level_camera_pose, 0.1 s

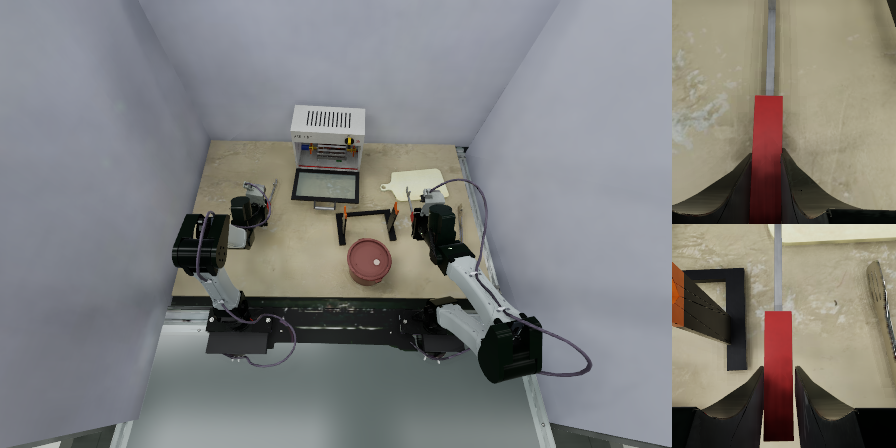R 285 841 451, -5 56 83, 100 0 6, 18. L -254 952 559, 17 49 86, 98 -1 -19, 18. Camera 979, 2 88 47, 100 -2 0
R571710363495556583600500506018 L437738390517549586598499481018

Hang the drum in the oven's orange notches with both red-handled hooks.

R574717364493548587600500508000 L437740389518549585598500479001
